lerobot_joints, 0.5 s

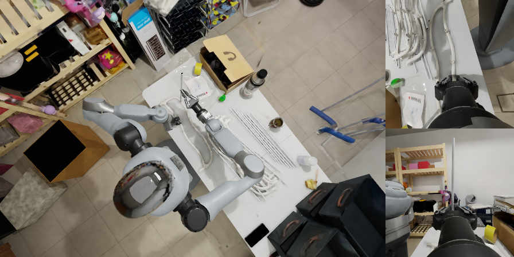R joints -171 -84 88 84 80 36 -8, 355 323 265, -1 100 5, 100 1 -5, 10. L joints 106 -34 -20 -130 42 20 53, 230 209 16, 26 -25 -93, -91 26 -33, 14. Camera 166 -11 1401, 8 10 -99, 77 -64 0
{"right_j1.pos": -171.3, "right_j2.pos": -83.7, "right_j3.pos": 87.7, "right_j4.pos": 83.7, "right_j5.pos": 79.5, "right_j6.pos": 36.0, "right_j7.pos": -8.1, "right_grip.pos": 9, "left_j1.pos": 105.7, "left_j2.pos": -34.5, "left_j3.pos": -20.2, "left_j4.pos": -130.4, "left_j5.pos": 41.5, "left_j6.pos": 19.7, "left_j7.pos": 52.5, "left_grip.pos": 14}

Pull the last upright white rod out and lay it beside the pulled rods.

{"right_j1.pos": -162.8, "right_j2.pos": -80.2, "right_j3.pos": 91.7, "right_j4.pos": 92.7, "right_j5.pos": 84.8, "right_j6.pos": 30.0, "right_j7.pos": -7.3, "right_grip.pos": 0, "left_j1.pos": 105.8, "left_j2.pos": -34.5, "left_j3.pos": -19.9, "left_j4.pos": -130.0, "left_j5.pos": 41.5, "left_j6.pos": 19.8, "left_j7.pos": 52.8, "left_grip.pos": 0}
